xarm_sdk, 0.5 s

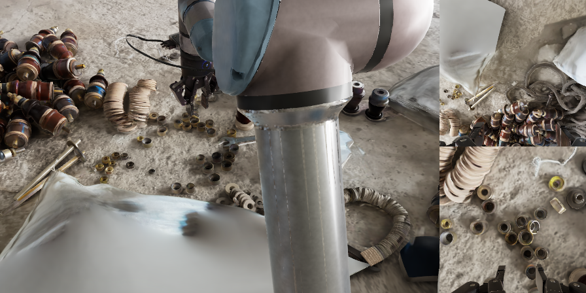R 684 -193 91, 5 1 -100, 31 -95 1, 39. L 366 362 413, 48 -1 -88, -1 100 -2, 88. Camera -118 0 714, 70 -22 -68, -30 -95 0
right.set_servo_cartesian([684.2, -192.8, 90.6, 179.7, -3.1, 18.4])
right.set_gripper_position(382)
left.set_servo_cartesian([365.6, 362.4, 413.0, -178.8, 28.4, -178.9])
left.set_gripper_position(849)

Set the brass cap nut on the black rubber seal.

right.set_servo_cartesian([680.6, -55.4, 52.3, 179.9, 0.5, 20.3])
right.set_gripper_position(386)
left.set_gripper_position(850)
